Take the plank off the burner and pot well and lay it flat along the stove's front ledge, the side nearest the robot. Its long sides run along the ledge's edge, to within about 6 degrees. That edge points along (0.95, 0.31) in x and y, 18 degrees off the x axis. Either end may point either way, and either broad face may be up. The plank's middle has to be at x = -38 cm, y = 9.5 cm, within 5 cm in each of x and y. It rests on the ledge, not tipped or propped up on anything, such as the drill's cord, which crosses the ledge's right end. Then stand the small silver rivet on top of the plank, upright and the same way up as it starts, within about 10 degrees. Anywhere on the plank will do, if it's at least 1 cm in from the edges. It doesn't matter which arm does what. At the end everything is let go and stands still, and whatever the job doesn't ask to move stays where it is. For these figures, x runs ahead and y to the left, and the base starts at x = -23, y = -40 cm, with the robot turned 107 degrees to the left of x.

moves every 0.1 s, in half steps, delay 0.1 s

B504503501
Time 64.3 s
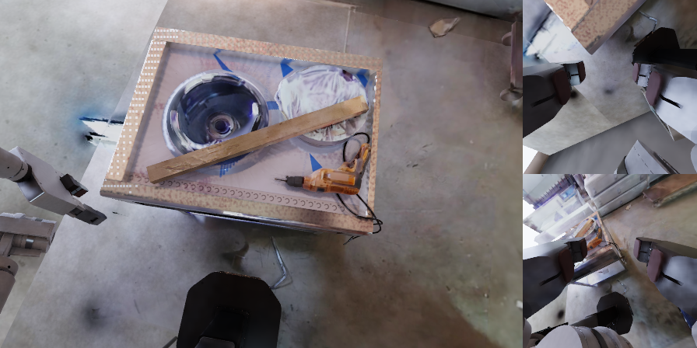C574 R591646188513561578579541455101e524633069 L366726293499600493562495422102e335683270 E500545

R500494502 B508505500
R500494502 B513507500
B516509500
B517509500
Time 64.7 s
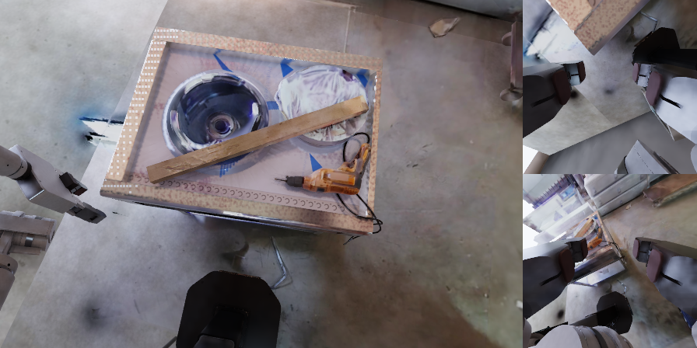C574 R590646190513561578579541455101e524633070 L366726295499600493562495422102e335683272 E500545

B517509500
B517509500
B517509500
B517510500
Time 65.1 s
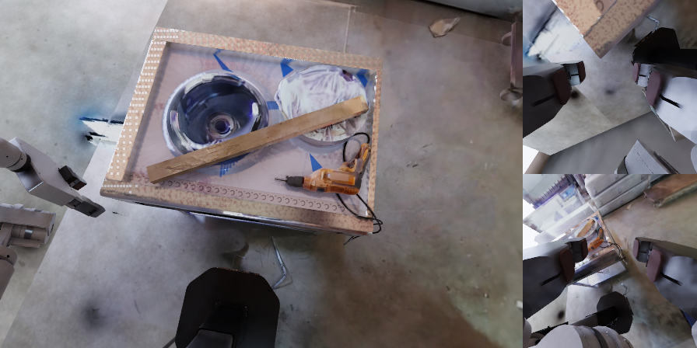C574 R589646194513561578579541455101e522633075 L364726299499600493562495422102e333683276 E500545

B517510500
B517510500
B517509500
B517509500
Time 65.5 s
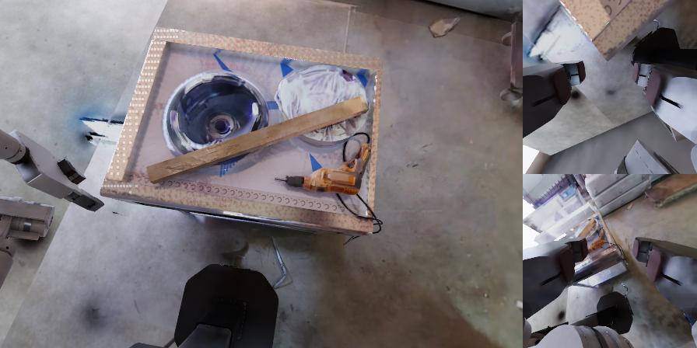C574 R587646199513561578579541455101e520633080 L363726304499600493562495422102e332683281 E500545

B517509500
B517509500
B517510500
B517510500
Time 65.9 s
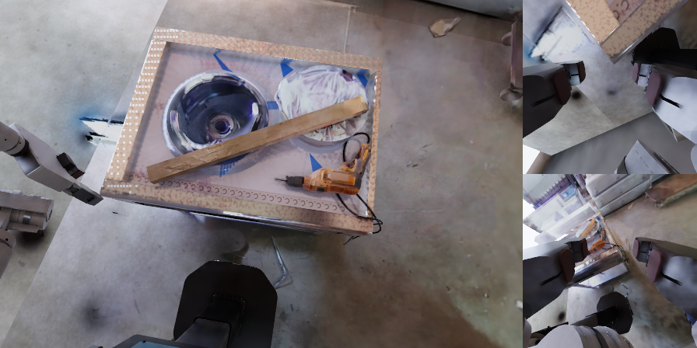C574 R586646204513561578579541455101e519633084 L361726309499600493562495422102e330683286 E500545

B517510500
B517509500
B517509500
B517509500
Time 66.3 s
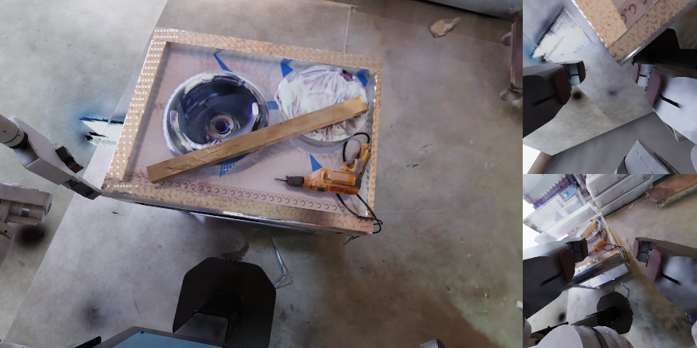C574 R584646208513561578579541455101e517633089 L360726313499600493562495422102e329683290 E500545

B517509500
B517509500
B517509500
B517510500
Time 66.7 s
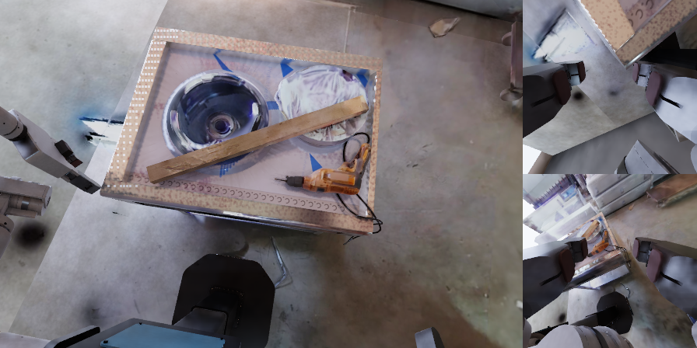C574 R582646214513561578579541455101e516633094 L358726318499600493562495422102e327683295 E500545

B517510500
B517510500
B517509500
B517509500
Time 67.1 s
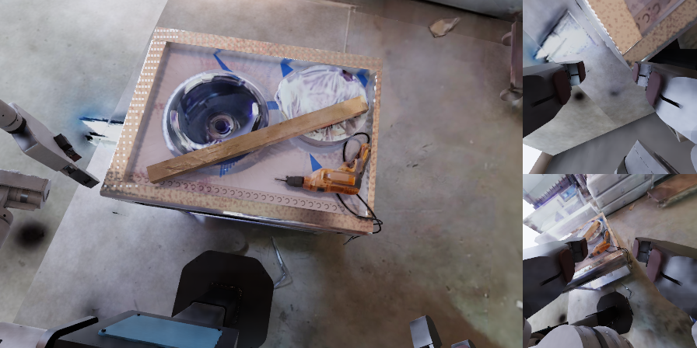C574 R581646218513561578579541455101e514633098 L357726322499600493562495422102e326683300 E500545

B517509500
B517509500
B517510500
B517510500
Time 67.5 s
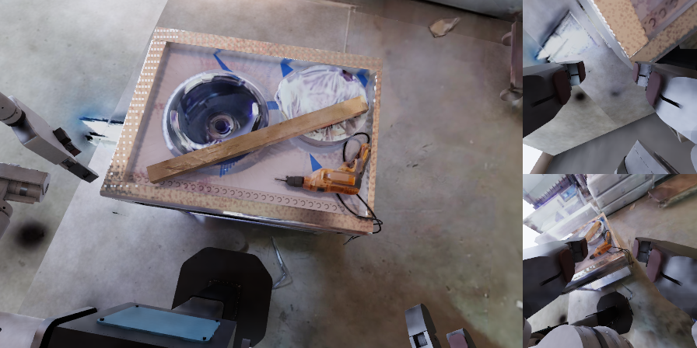C574 R579646222513561578579541455101e513633103 L355726327499600493562495422102e324683304 E500545

B517510500
B517509500
B517509500
B517509500
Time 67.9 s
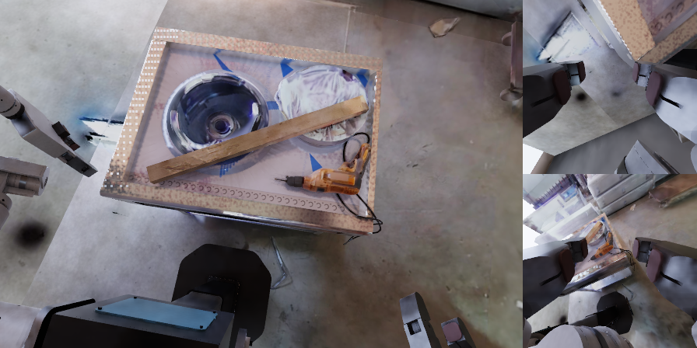C574 R578646227513561578579541455101e511633107 L353726332499600493562495422102e322683309 E500545

B517509500
B517509500
B517510500
B517510500
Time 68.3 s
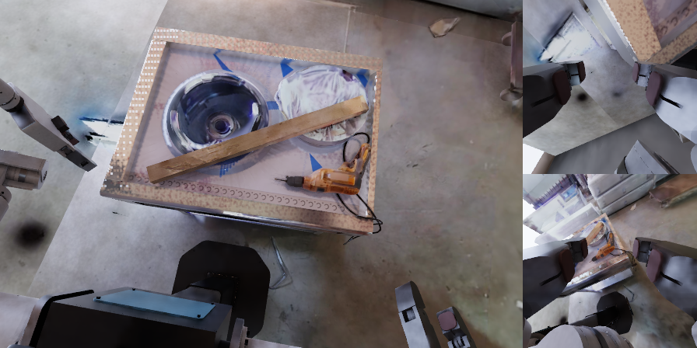C574 R576646232513561578579541455101e510633112 L352726336499600493562495422102e321683313 E500545

B517510500
B517509500
B517509500
B517509500
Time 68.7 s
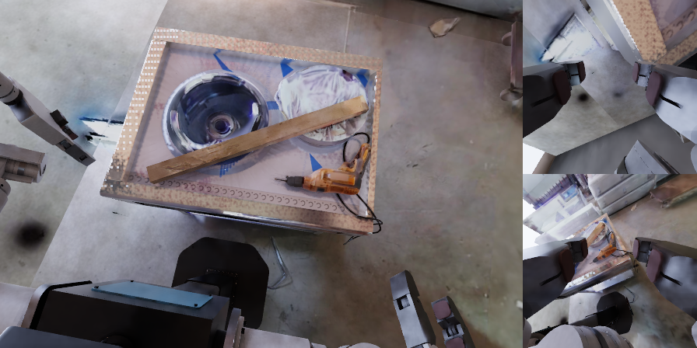C574 R575646236513561578579541455101e508633117 L350726341499600493562495422102e319683318 E500545

B517509500
B517510500
B517510500
B512507500
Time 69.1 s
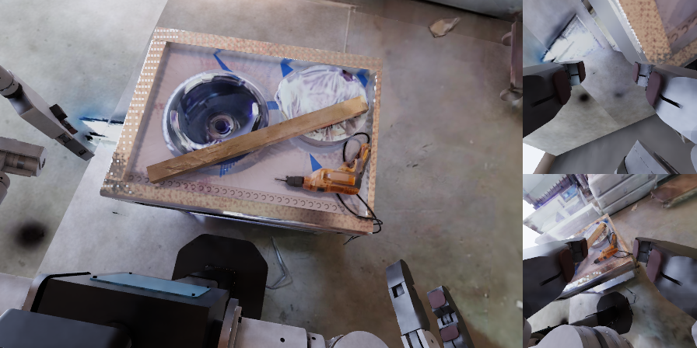C574 R573646241513561578579541455101e507633121 L349726346499600493562495422102e318683323 E500545

B508505500
hold
hold
hold
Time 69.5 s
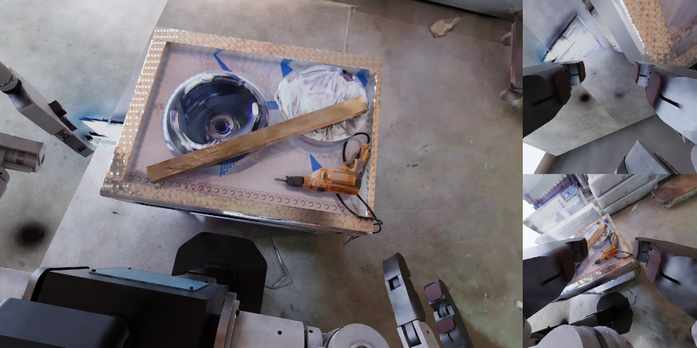C574 R572646243513561578579541455101e506632124 L348726348499600493562495422102e317683325 E500545

hold
R502500500e500496502
R506494501497498494500e499486504
R511488502492498489500e500470510
R515482505487496484500e499454516
R518476509484494478500e498440525
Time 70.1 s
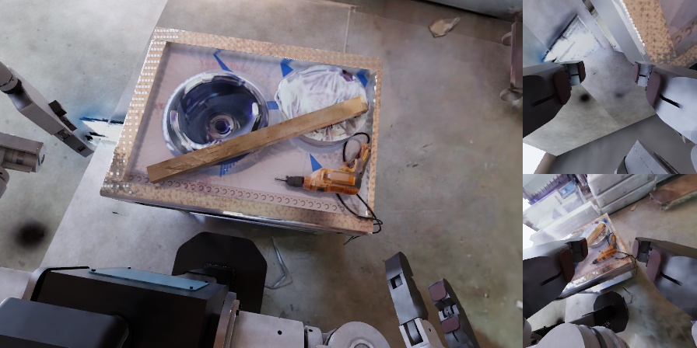C574 R574644244515563576582535455101e506628126 L348726348499600493562495422102e317683325 E500545

R519470515482492477500e498430533
R518466523477488474500e499418543
R518462531472484468500e501412553
R516460544470480467500e501408565
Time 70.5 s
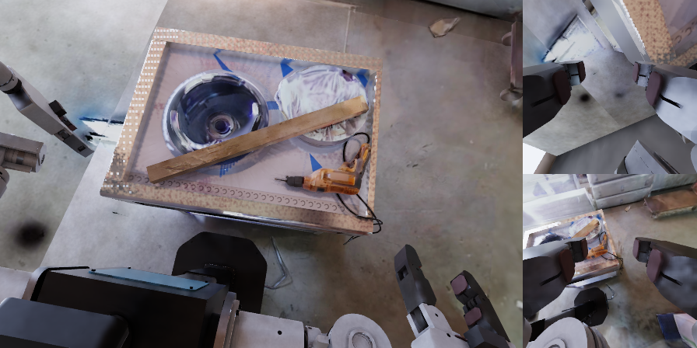C574 R578637248523570567590511459101e506613134 L348726348499600493562495422102e317683325 E500545

R510462559468476465500e501406577
R504466572465472463500e501410587
R497472588463468464500e505412599
R488482604461464464500e507416610
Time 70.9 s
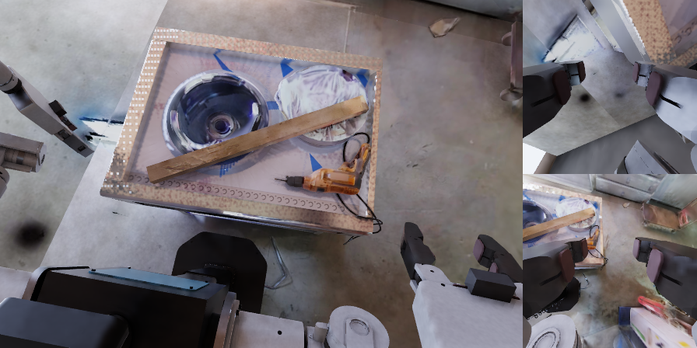C574 R579629261531578554595477479101e506593151 L348726348499600493562495422102e317683325 E500545

R476494618460458466500e507422623
R465510628458452469500e509432632
R457530635458450471500e510444638
R443550640459446475500e511456644
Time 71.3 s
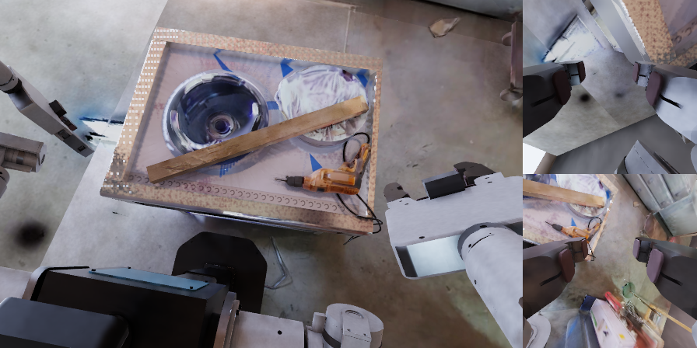C574 R573628287535584541586453522101e508578177 L348726348499600493562495422102e317683325 E500545

R431570640458444481500e514470650
R420588636459442485500e514482652
R411604627461440488500e514498648
R403618616464442492500e513510642
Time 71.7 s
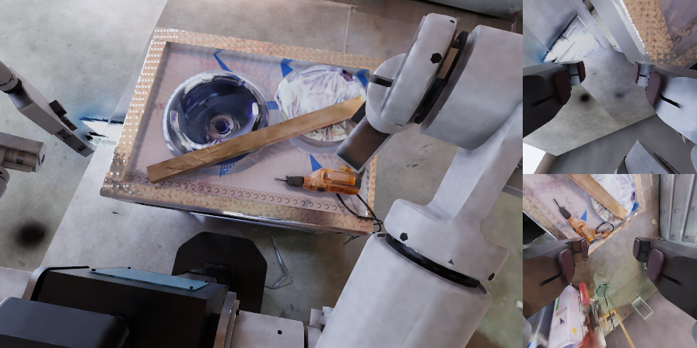C574 R558643317532590530558457569101e511572208 L348726348499600493562495422102e317683325 E500545

R398626601465442496500e512522640
R393632584466444502500e511534632
R392634567470446505500e511542622
R392630553473450507500e511546608
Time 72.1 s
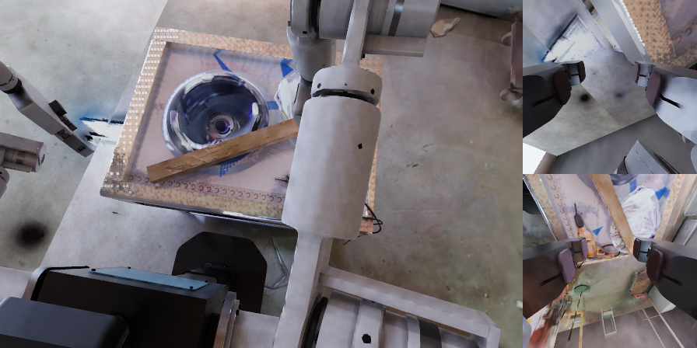C574 R532673339520596517515480597101e513579239 L348726348499600493562495422102e317683325 E500545

R393624539475454510500e509552600
R402616529480458512500e507552586
R409602516482464511500e505550574
R418588508484468513500e505548564
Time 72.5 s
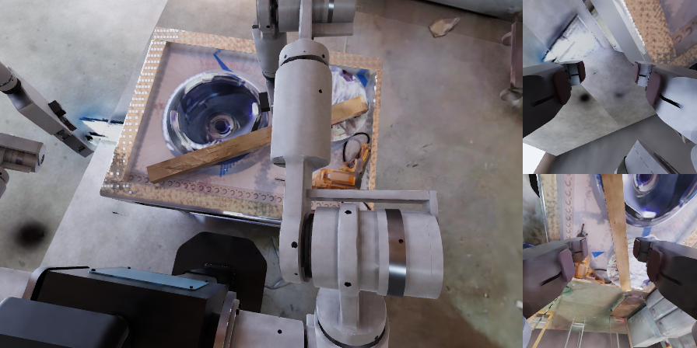C574 R512694346510599508487494599101e515587256 L348726348499600493563495422102e317683325 E500545

R432574504488474510500e504542550
R447558501491480508500e502534538
R459542499493486507500e500526526
R480524499497492505500e500516514
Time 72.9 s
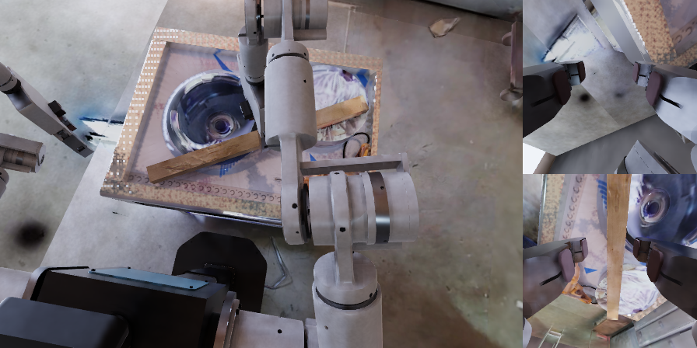C574 R497709347501600500468500595101e516596267 L348726348499600493563495422102e317683325 E500545

R494508499e501504504
hold
hold
hold
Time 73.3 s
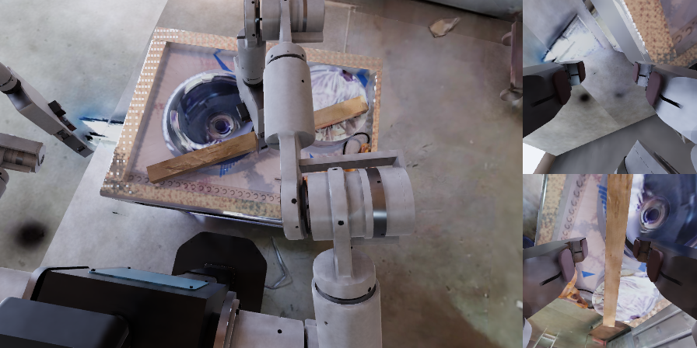C574 R496710346500600499467500594101e516597268 L348726348499600493563495422102e317683325 E500545

hold
R506530509500502498500e502512512
R514592524501504496500e505528528
R516634524501502494500e508538537
R510610510e507532531
R500548500e504516513
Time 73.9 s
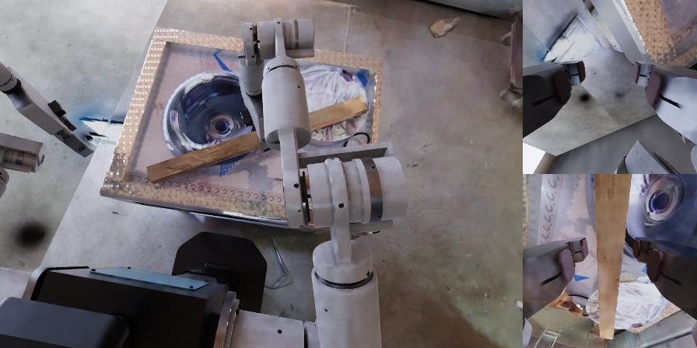C574 R499729351503600501468500595101e516602273 L348726348499600493563495422102e317683325 E500545

R500510498
hold
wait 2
R500500500500500500460
R500500500500500500460
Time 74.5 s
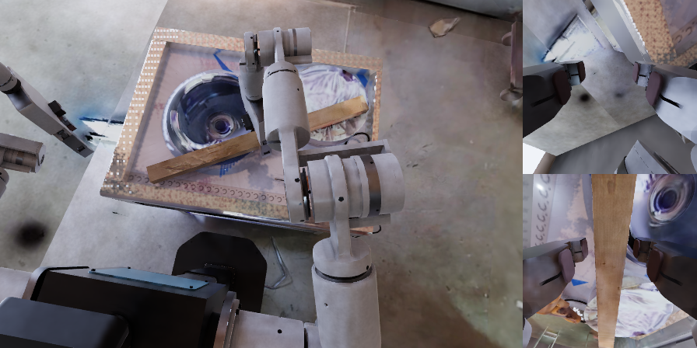C574 R499733351503600500468501595084e517604274 L348726348499600493563495422102e317683325 E500545

R500500500500500500460
R500500502500500500460
R500500500500500500469
R500500500500500500478
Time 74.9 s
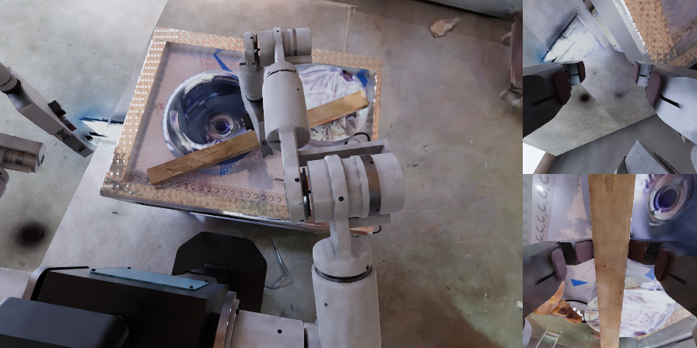C574 R499733351503600500469501595031e517604274 L348726348499600493563495422102e317683325 E500545

R500500500500500500478
R500500500500500500478
R499484494
R496466487
R489454469500506500490
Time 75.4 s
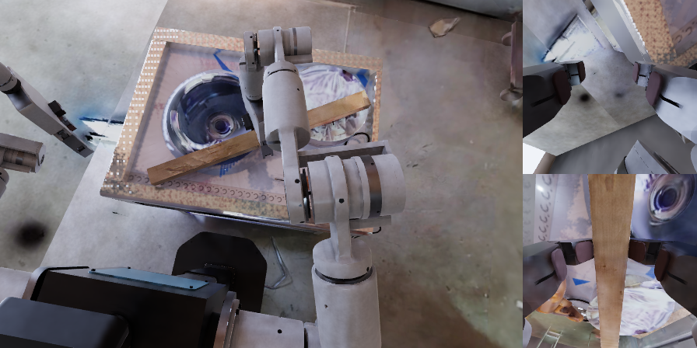C574 R499731350504600500469501595031e516602273 L348726348499600493563495422102e317683325 E500545

R484448454502518500490
R478444441502522500490
R474444431500524500490e502444441
R476444429500526500490e508446440
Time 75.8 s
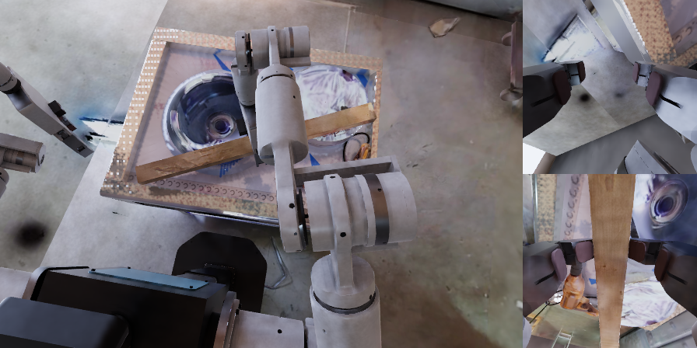C574 R496720338504600500480501598032e514592262 L348726348499600493563495422102e317683325 E500545

R471446428500524502490
R473448427502524500490
R473446427502524500490
R476450433500522500490e507466444
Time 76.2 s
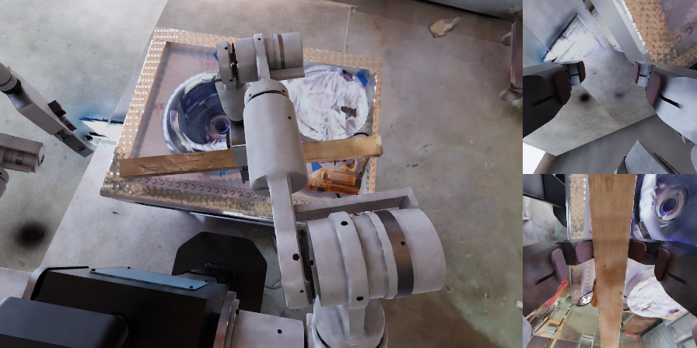C574 R490709322504600499499501600032e513582249 L348726348499600493563495422102e317683325 E500545

R480456441500520500490e514470453
R482476469500510500490
R495492495
hold
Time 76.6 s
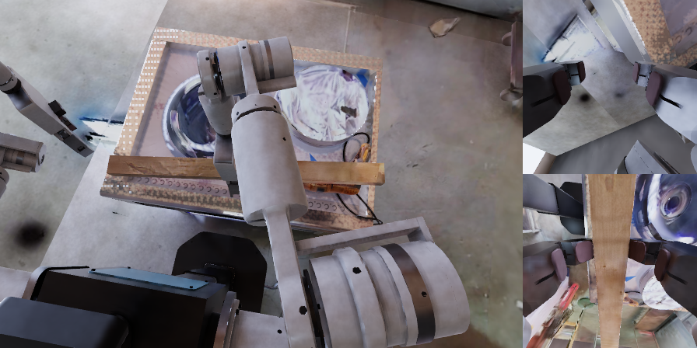C574 R486702312504600498509501600032e513578240 L348726348499600493562495422102e317683325 E500545

hold
hold
R496510501500502502490e501498496
R486540492501502504490e502498498
R477576482501502506490e500498498
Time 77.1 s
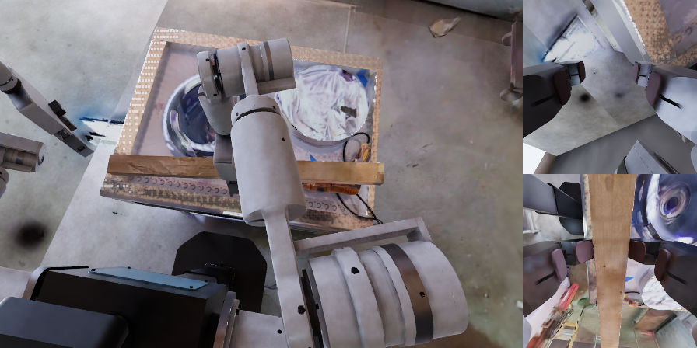C574 R485706312503600499510500600032e513578240 L348726348499600493562495422102e317683325 E500545

R468600465499504508490e498500498
R466608453499506508490e498500498
R470606444499506508490e496500501
R478596441499506506490e496502501
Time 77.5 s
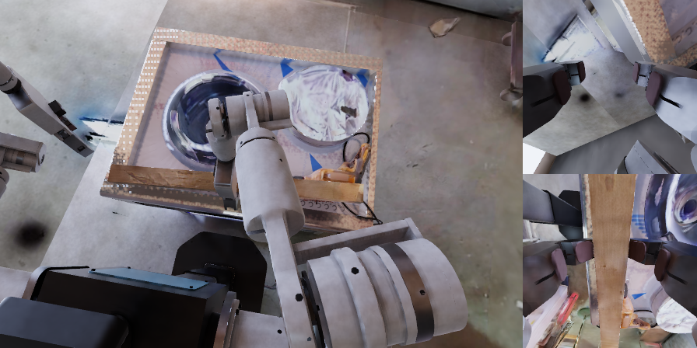C574 R479725306497600500513500599032e513577240 L348726348499600493562495422102e317683325 E500545

R487572449499506504490e498502500
R494542466e498500500
R499516484e500500500
R499502496
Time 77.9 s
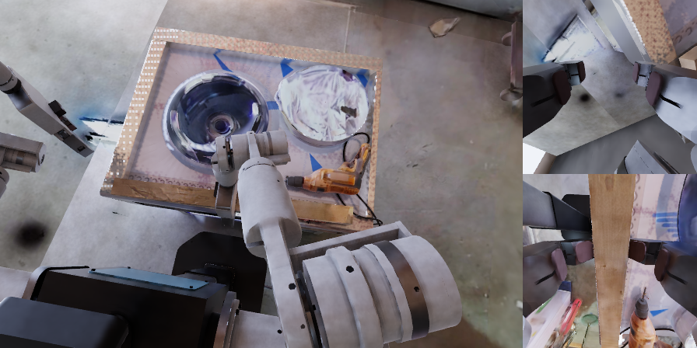C574 R476738296494600499515501599032e512578240 L348726348499600493562495422102e317683325 E500545

hold
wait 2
R500500500500502500514
R500498500500502500513
R500498500500500500528
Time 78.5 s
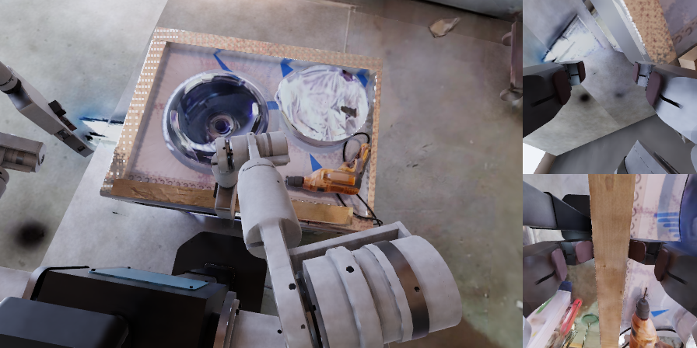C574 R476738296494600499516501599033e512578240 L348726348499600493562495422102e317683325 E500545

R500498502500500500520e525498514
R500498500500500500518e529498517
R496496499500500500523
R498492500500500500522
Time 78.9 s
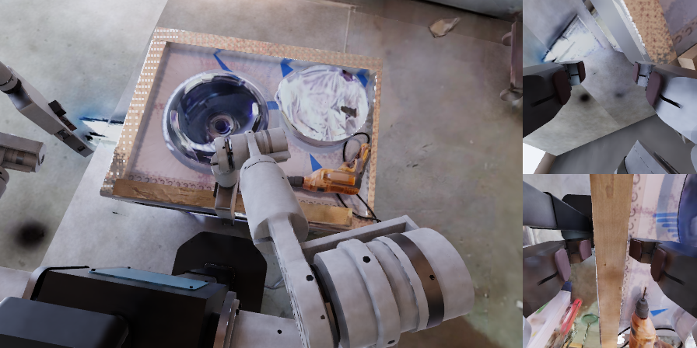C574 R476738296494600500516501599064e516577241 L348726348499600493562495422102e317683325 E500545

R500490500500500500523e519496507
R500472500500502500505e526492500
R498454500
R503444506
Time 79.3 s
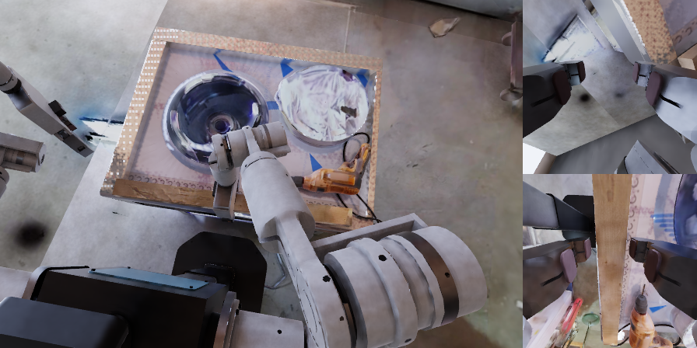C574 R476733296495600499516502599085e519576241 L348726348499600493562495422102e317683325 E500545

R510440508
R518448513500500500476
R525456516500500500478e536492496
R527464516500500502477e539492501
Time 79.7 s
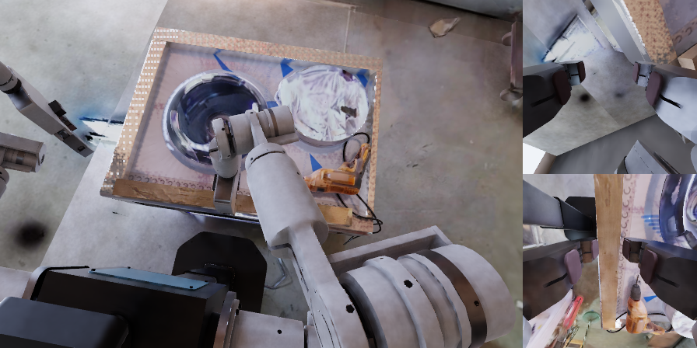C574 R479722298495600499516502599058e522574237 L348726348499600493562495422102e317683325 E500545

R527470518500500502478
R518484511
R505496503500500500507
R500500500500500500507
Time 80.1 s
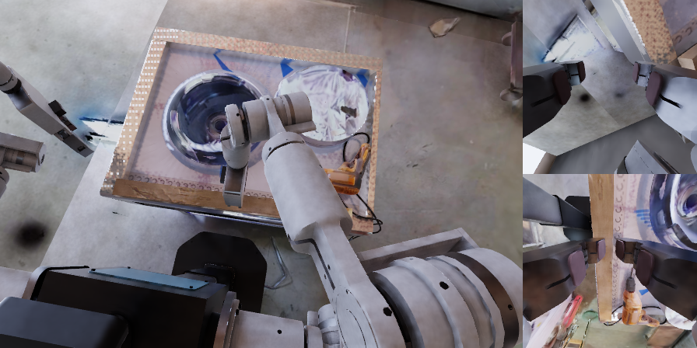C574 R483717301494600499516501599034e527573237 L348726348499600493562495422102e317683325 E500545

hold
hold
hold
hold
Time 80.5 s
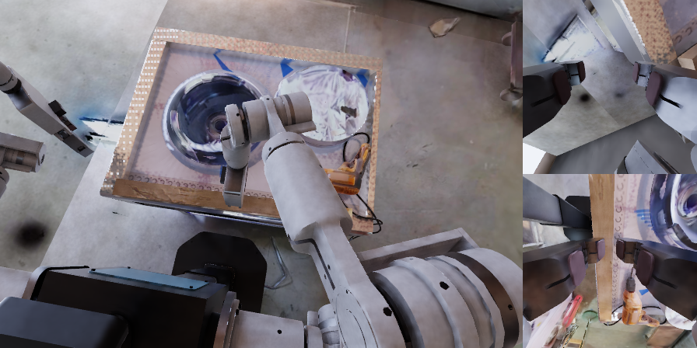C574 R484717301494600499516502599031e527573237 L348726348499600493562495422102e317683325 E500545

R500500500500500500505
R500500500500500500509
hold
hold
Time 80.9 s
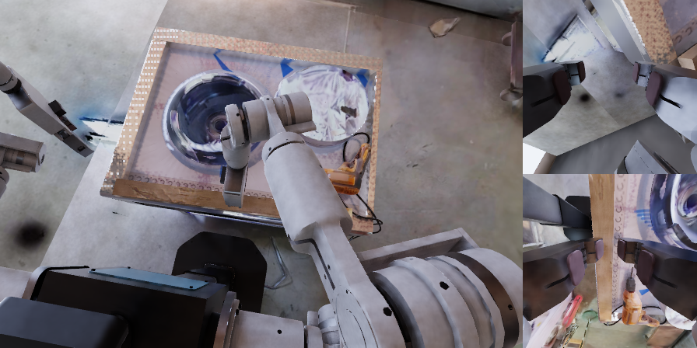C574 R484717301494600499516502599038e527573237 L348726348499600493562495422102e317683325 E500545

hold
hold
hold
R500500500500500500508
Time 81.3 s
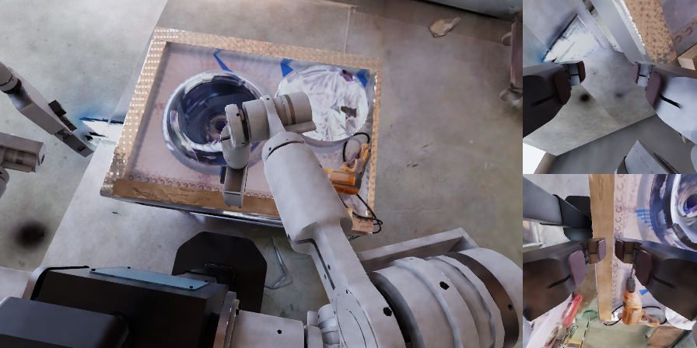C574 R484717301494600499516502599031e527573237 L348726348499600493562495422102e317683325 E500545

hold
hold
hold
hold
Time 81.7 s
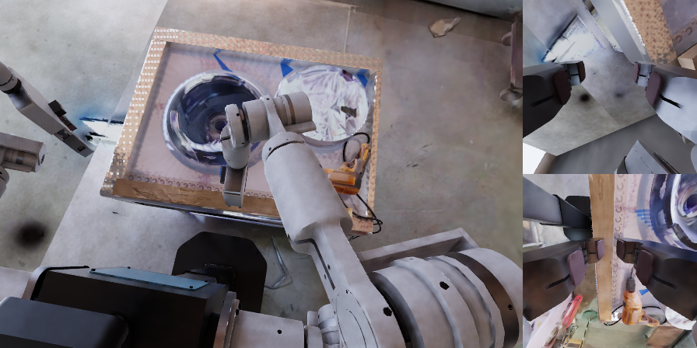C574 R484717301494600499516501599031e527573237 L348726348499600493562495422102e317683325 E500545

R500500500500500500505
R500500498500500500509
R500500500500500500505
hold
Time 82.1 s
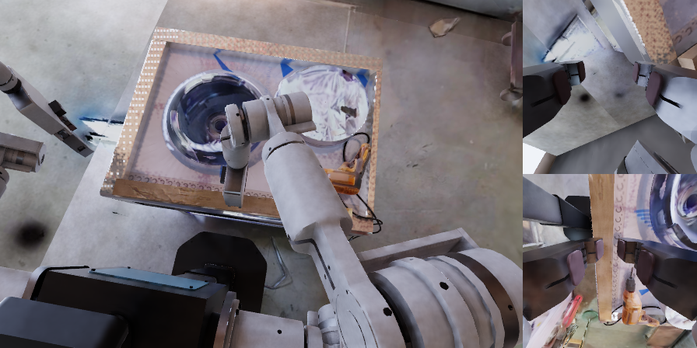C574 R484717301494600500516501599037e527573237 L348726348499600493562495422102e317683325 E500545

hold
hold
R500500500500500500505
R500500500500500500508
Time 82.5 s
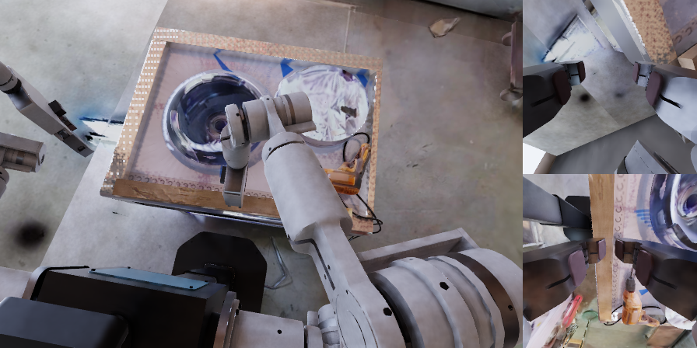C574 R484717301494600500516501599031e527573237 L348726348499600493562495422102e317683325 E500545

R500500500500500500506
hold
hold
hold
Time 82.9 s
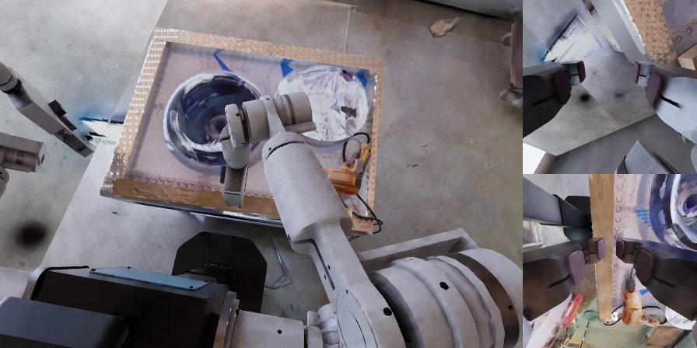C574 R484717301494600500516501599030e527573237 L348726348499600493562495422102e317683325 E500545

R500500500500500500506
R500502500500500500507
R500500500
hold
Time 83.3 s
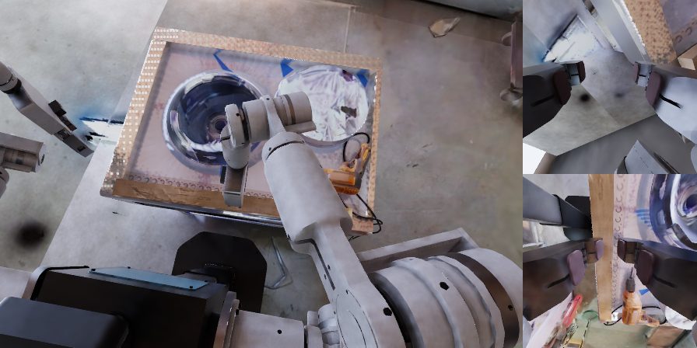C574 R484717301494600500516501599038e527573237 L348726348499600493562495422102e317683325 E500545

hold
hold
R500500500500500500505
R500500500500500500507
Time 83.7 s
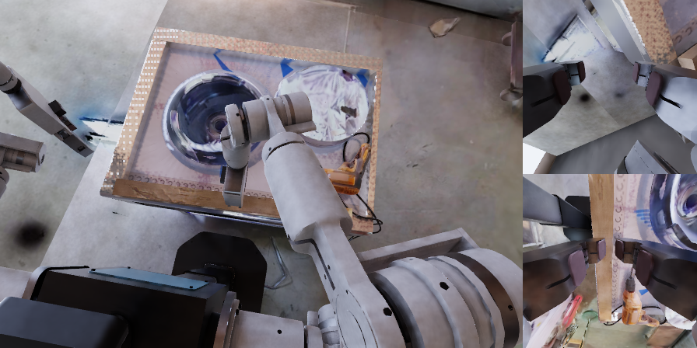C574 R484717301494600500516501599031e527573237 L348726348499600493562495422102e317683325 E500545

R500500500500500500505
hold
hold
hold
